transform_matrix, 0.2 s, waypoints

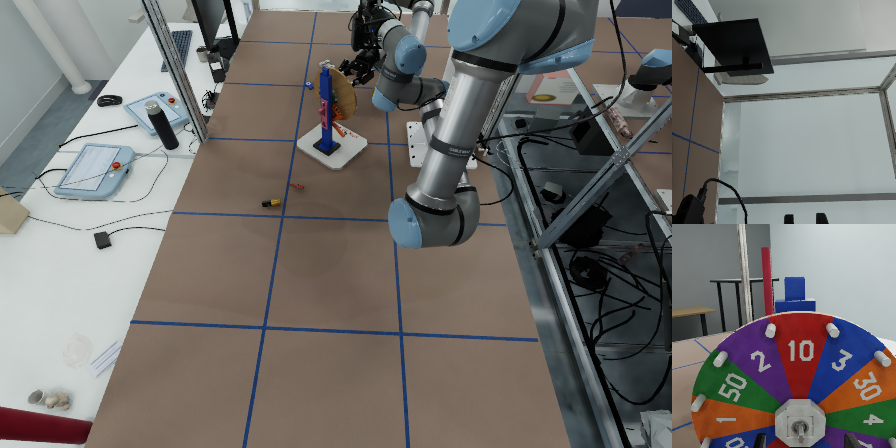R 395 -52 248, 58 77 -24, 79 -61 -4, 57. L 337 9 532, 35 -94 -5, -3 -7 100, 18. Camera 383 1114 1006, 2 -57 -82, -100 -4 0
right matrix: 0.178 0.791 0.585 0.395 0.170 -0.610 0.774 -0.052 0.969 -0.038 -0.244 0.248; gripper: 0.057
left matrix: 0.937 -0.029 0.348 0.337 0.346 -0.069 -0.936 0.009 0.051 0.997 -0.055 0.532; gripper: 0.018

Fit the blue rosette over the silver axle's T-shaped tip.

right matrix: 0.177 0.792 0.584 0.393 0.171 -0.609 0.774 -0.052 0.969 -0.037 -0.243 0.248
left matrix: 0.937 -0.028 0.348 0.337 0.345 -0.068 -0.936 0.009 0.050 0.997 -0.055 0.532
